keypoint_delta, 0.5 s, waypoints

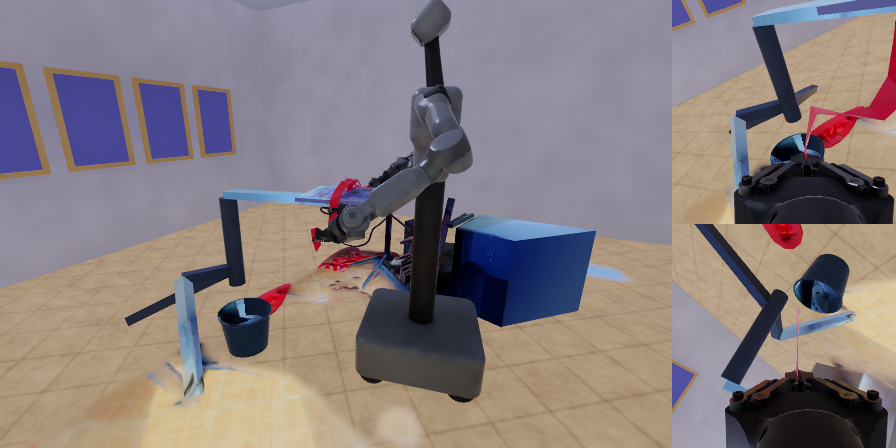R 159 380 1948, -84 45 -30, 51 44 -74, 2. L -92 407 1150, -53 44 72, 85 26 47, 2. Camera 311, 0 29 96, 100 2 0

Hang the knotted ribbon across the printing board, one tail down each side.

R485582438505507495501504503 L522594576491501493500507494
